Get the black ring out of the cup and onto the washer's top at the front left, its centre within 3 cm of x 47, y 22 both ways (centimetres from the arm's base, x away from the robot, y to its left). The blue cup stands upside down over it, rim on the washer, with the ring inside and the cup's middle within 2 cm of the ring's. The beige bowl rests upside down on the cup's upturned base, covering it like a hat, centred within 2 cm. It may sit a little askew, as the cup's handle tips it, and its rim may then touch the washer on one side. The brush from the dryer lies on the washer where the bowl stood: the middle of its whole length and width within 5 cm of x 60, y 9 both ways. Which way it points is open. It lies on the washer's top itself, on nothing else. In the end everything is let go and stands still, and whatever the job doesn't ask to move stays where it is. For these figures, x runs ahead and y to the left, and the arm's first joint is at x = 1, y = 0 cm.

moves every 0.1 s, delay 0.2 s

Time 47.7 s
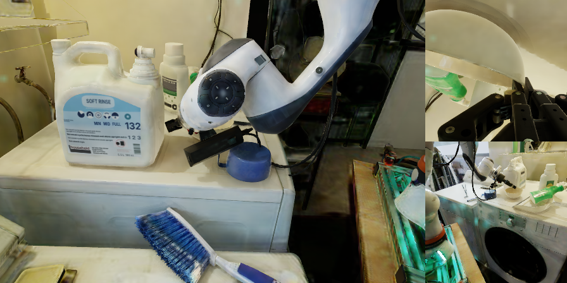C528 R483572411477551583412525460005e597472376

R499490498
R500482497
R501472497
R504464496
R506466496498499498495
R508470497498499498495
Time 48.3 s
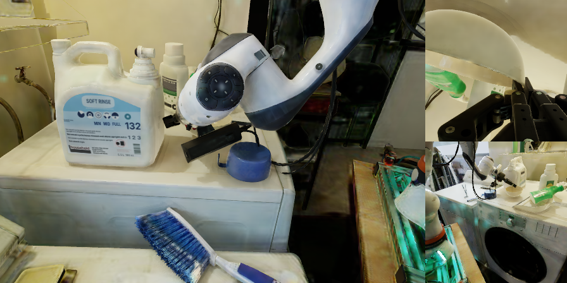C528 R482568411476551583412524460005e598471376

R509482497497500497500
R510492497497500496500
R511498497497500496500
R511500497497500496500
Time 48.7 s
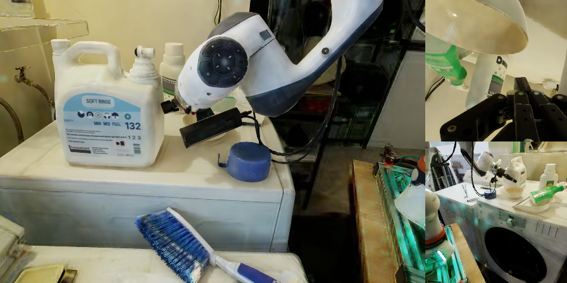C528 R481560411474550583412522459001e601469376

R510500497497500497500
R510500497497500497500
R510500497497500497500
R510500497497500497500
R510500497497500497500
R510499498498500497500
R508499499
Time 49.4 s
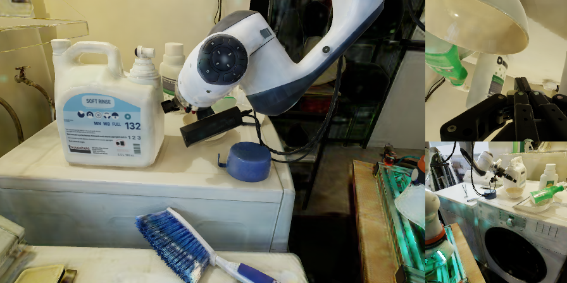C528 R481560411475551582412523459001e602469376

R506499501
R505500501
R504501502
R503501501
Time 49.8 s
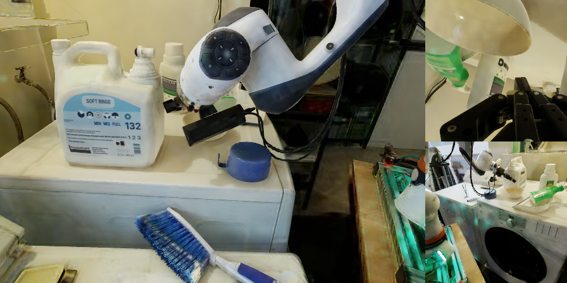C528 R483559410475552582412524458001e603468376

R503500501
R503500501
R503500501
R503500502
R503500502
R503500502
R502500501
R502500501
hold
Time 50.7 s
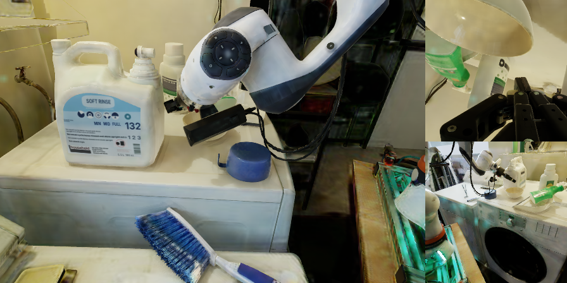C528 R483559410476552582412524458001e603468376

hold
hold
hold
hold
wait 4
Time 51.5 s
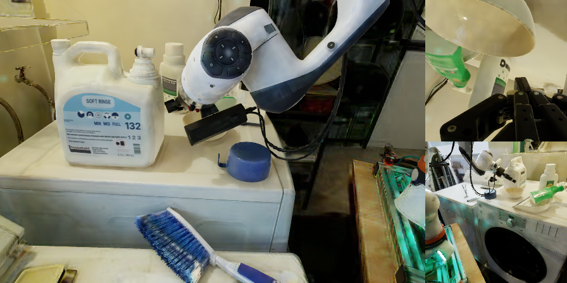C528 R484559411476553582412524458001e603467376

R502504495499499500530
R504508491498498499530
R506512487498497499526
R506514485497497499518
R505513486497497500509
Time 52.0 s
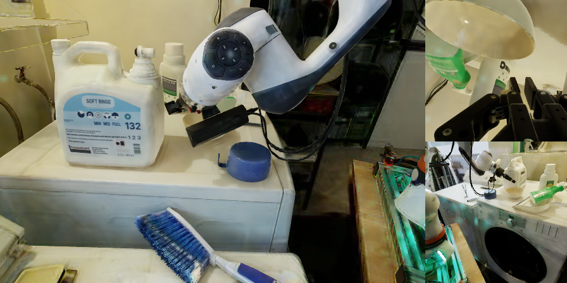C528 R484560409476553581413525458017e603467376

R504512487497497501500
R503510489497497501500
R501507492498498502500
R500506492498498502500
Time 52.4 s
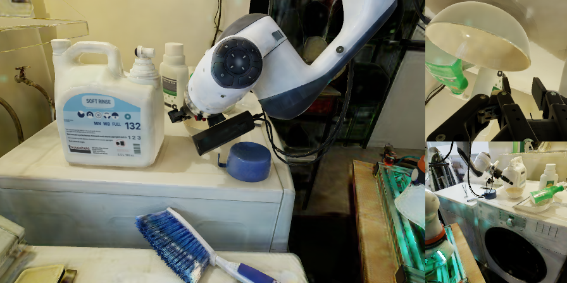C528 R487564406475555580415527455031e604467376

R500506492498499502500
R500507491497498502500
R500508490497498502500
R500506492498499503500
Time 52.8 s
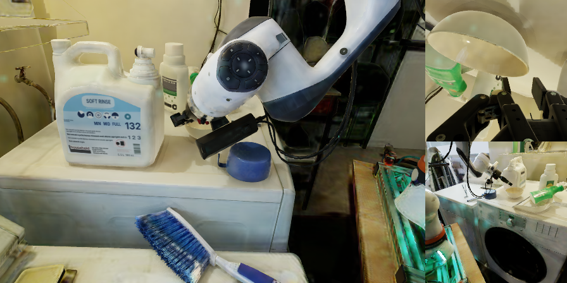C528 R488565404475556579416527454031e604467376

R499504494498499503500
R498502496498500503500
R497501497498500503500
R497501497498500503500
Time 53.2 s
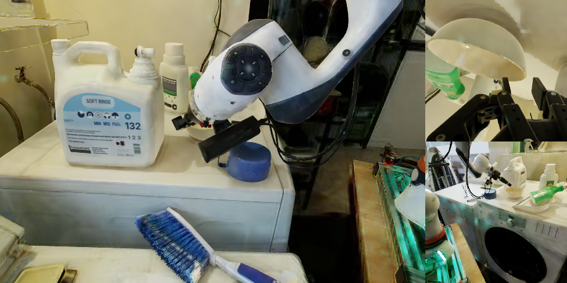C528 R489567403474557578416527453031e605466376

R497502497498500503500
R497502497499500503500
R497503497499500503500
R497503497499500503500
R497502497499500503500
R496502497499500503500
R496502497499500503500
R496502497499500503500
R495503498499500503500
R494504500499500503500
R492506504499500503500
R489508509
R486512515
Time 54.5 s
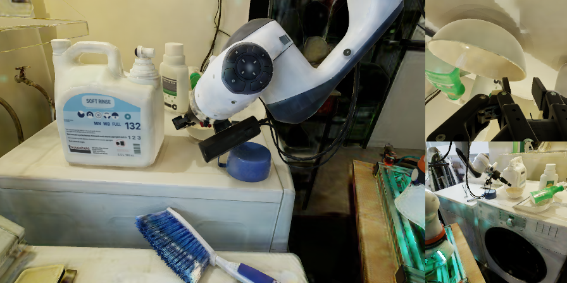C528 R489567403474557578416527453031e605466376

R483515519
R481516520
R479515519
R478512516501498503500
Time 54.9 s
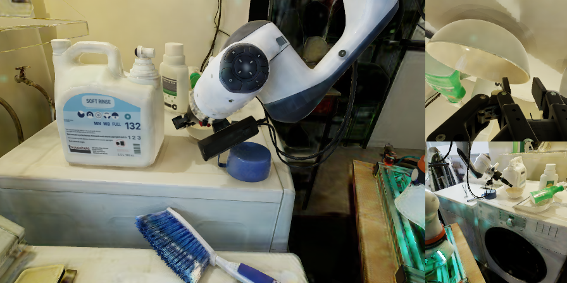C528 R488568406475558578416526453031e604467376

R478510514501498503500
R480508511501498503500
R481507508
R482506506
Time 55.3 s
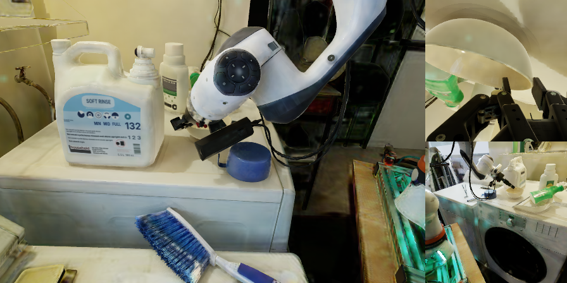C528 R486571410475558577416526453031e602468378

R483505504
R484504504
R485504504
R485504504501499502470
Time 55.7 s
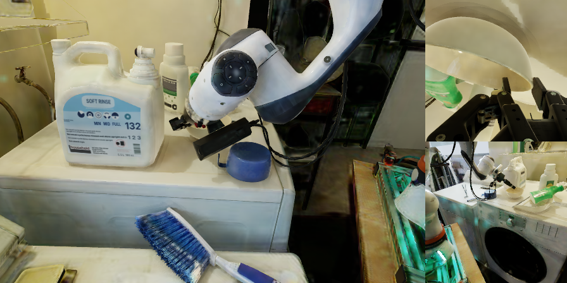C528 R486572411475558577416526453031e602469378

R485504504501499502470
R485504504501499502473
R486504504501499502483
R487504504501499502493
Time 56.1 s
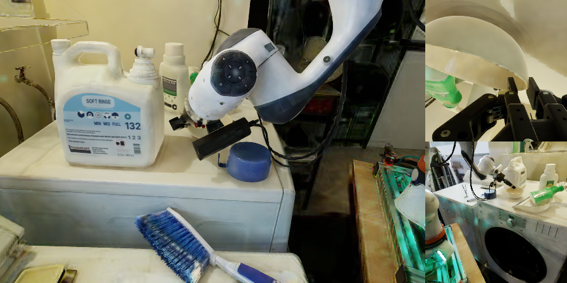C528 R485572411474558577416526453008e601469378

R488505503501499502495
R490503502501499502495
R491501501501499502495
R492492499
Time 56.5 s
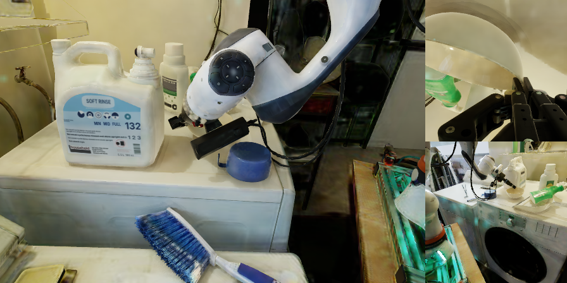C528 R484571411474558577415525453005e601469378

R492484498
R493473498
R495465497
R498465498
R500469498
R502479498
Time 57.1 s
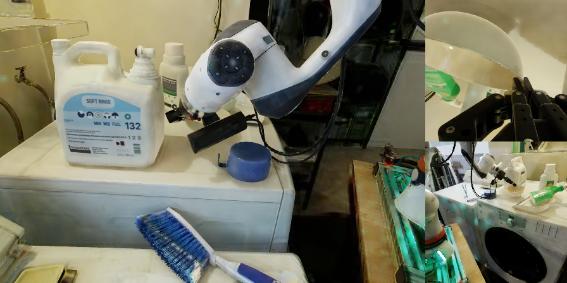C528 R482566411472557577415523453005e602468378

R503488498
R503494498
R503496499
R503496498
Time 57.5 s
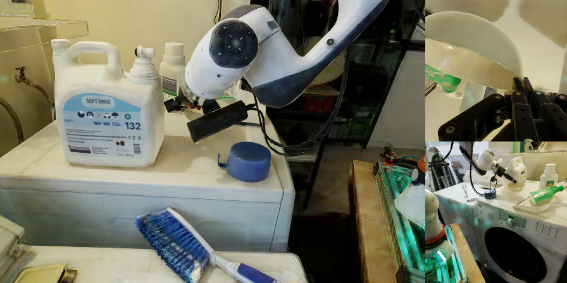C528 R482561411471557577415522452005e605466378

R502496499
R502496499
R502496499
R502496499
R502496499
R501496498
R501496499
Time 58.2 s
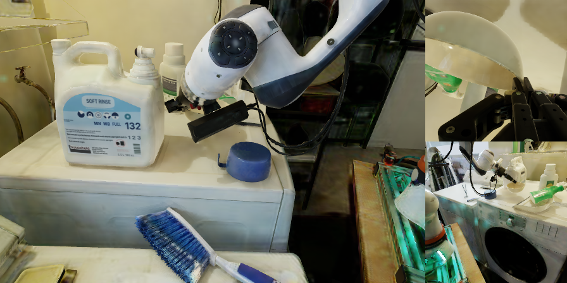C528 R483561411472557577415524452005e605466378

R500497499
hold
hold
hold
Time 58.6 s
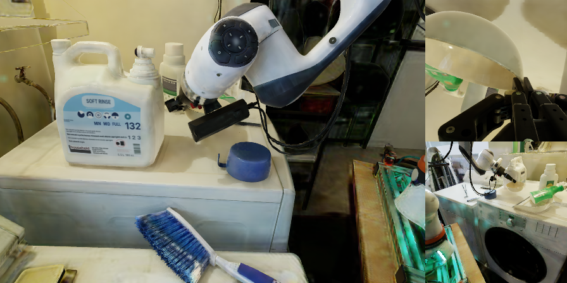C528 R483560410472557578415524452005e605466377

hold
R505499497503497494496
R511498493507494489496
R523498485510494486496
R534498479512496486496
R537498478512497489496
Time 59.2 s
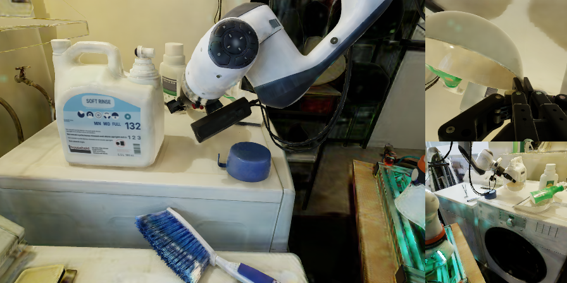C528 R484559410474556579419531451005e605466377

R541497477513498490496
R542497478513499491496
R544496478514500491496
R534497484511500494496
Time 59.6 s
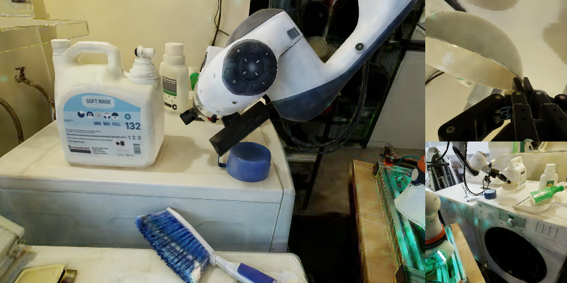C528 R494559402479549585424547455005e607465373

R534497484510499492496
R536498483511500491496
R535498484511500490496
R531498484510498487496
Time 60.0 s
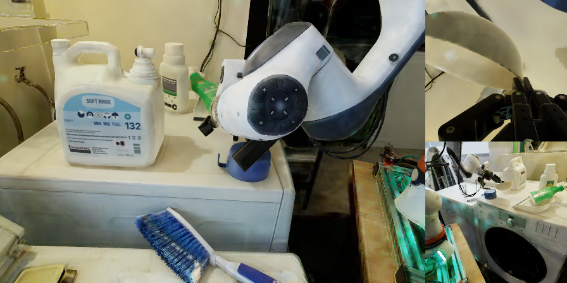C528 R507558396485538591430561463005e609464369

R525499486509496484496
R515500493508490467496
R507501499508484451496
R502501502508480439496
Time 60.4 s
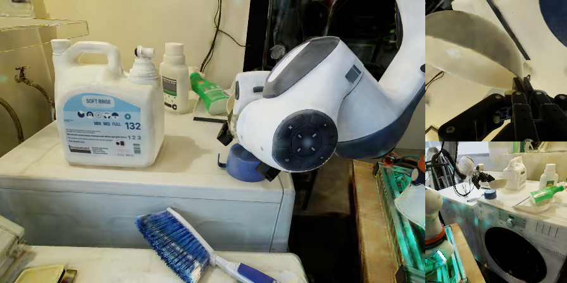C528 R515558390488531594444576468005e610464367

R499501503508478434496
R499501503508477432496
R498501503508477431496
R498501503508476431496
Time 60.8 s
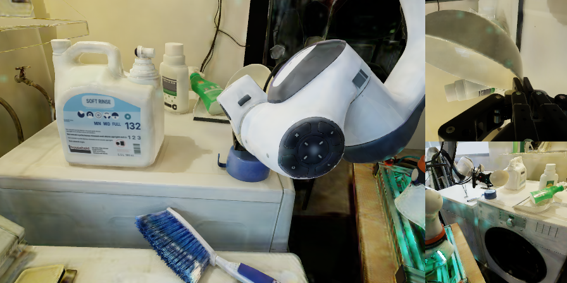C528 R516557390489530595500595469005e610464366

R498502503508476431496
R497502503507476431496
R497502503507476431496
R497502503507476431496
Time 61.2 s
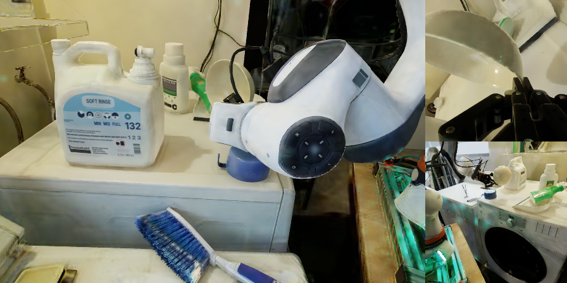C528 R517557390489530595576564488005e610464367

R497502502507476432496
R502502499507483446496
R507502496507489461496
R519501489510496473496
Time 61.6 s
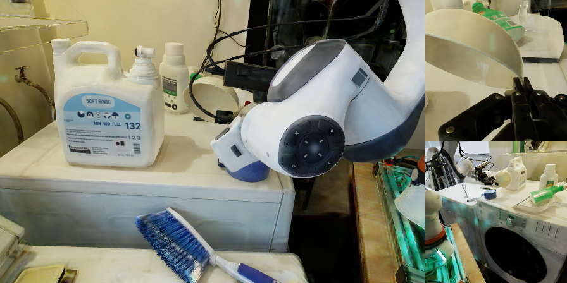C528 R517557390489530595599507509005e610464367

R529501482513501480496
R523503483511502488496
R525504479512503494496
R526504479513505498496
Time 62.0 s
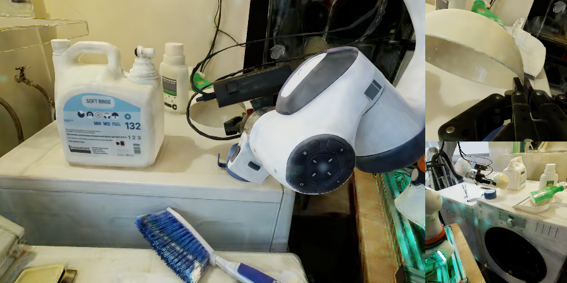C528 R523555388494522597596474512005e609465366

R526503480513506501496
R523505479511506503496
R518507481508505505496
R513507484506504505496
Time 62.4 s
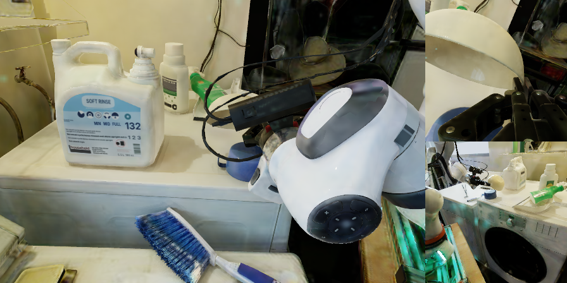C528 R534554382499510600594465504005e606468361

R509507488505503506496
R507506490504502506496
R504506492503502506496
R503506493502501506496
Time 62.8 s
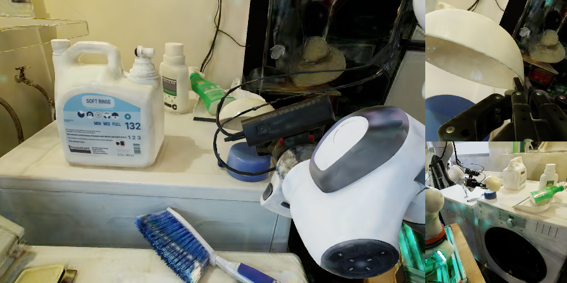C528 R540555378503503600593464498005e604470358

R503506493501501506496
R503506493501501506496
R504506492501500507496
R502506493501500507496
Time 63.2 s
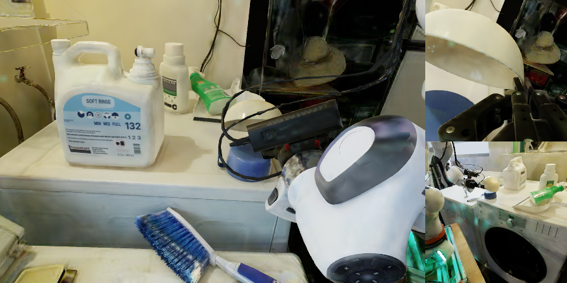C528 R542555376504501600593463496005e604471357

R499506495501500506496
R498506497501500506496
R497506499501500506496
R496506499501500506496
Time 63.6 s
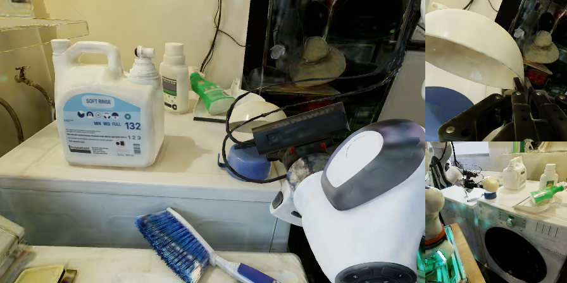C528 R544555375504500600593464496005e604471356

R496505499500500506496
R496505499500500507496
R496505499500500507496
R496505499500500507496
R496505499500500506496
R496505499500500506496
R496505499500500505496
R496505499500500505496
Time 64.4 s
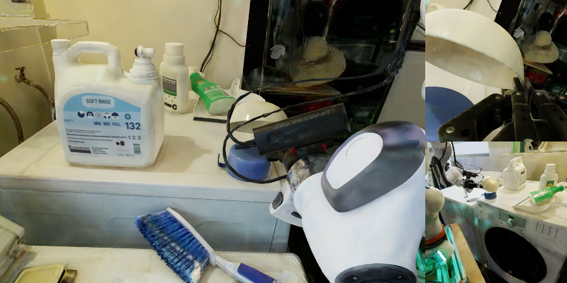C528 R544556375504500600594465496005e604471356

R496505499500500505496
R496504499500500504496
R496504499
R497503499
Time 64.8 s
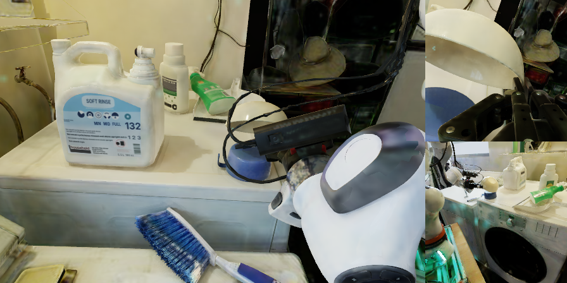C528 R544556375505500600594467496005e603472356

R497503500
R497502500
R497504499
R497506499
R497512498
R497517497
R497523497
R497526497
